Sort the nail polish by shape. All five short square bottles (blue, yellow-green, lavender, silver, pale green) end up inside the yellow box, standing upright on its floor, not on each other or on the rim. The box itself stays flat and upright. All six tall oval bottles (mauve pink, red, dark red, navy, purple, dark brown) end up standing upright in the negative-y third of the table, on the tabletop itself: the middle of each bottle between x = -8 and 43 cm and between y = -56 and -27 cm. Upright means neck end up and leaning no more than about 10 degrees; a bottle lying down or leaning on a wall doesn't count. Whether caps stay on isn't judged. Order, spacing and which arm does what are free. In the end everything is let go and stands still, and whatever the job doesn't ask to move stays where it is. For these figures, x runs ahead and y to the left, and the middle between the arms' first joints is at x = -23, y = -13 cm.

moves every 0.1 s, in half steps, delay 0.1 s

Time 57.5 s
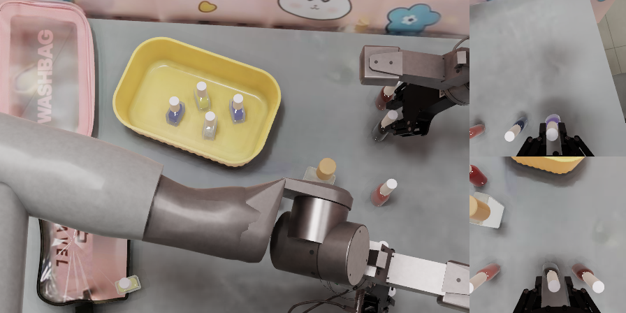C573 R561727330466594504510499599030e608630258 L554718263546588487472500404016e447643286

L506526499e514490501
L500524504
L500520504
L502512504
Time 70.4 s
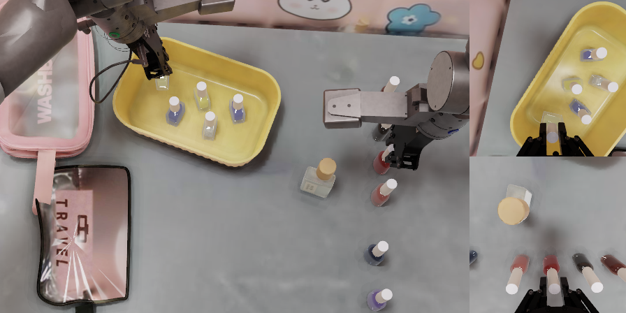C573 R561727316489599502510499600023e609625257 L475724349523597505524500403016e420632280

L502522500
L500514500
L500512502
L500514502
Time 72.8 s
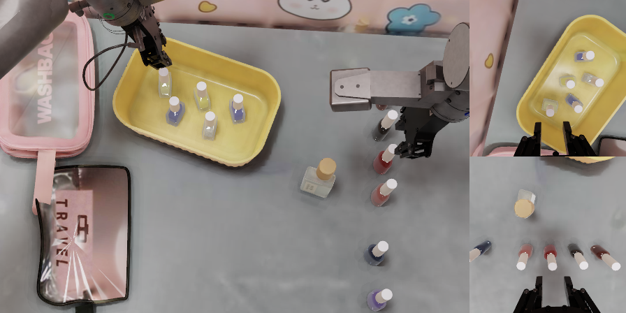C573 R561711317490599501509500600029e610617254 L476711349523597505524499403029e419627279

hold
hold
hold
hold
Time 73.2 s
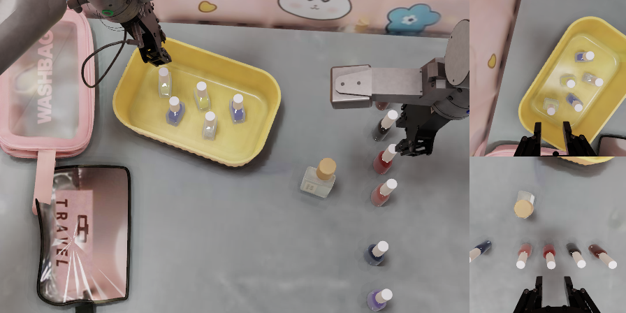C573 R560710317489599502509499600029e610617253 L476710350523597505524500403029e418626279

hold
hold
hold
hold
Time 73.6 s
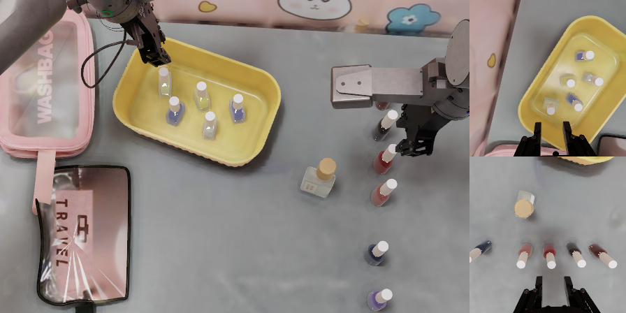C573 R561710316489599502510499600029e610617253 L476710350523597505524500403029e418626279

hold
hold
hold
hold
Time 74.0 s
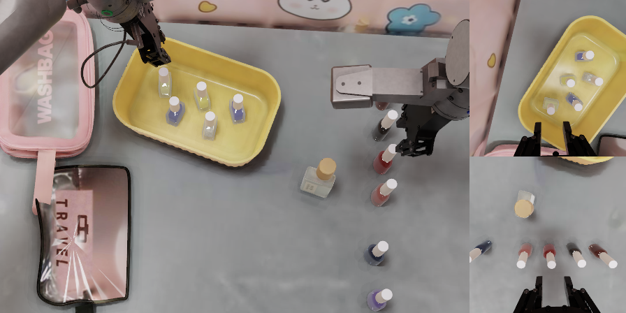C573 R561710316489599502510499600029e610617253 L476710350523597505524500403029e418626279

done
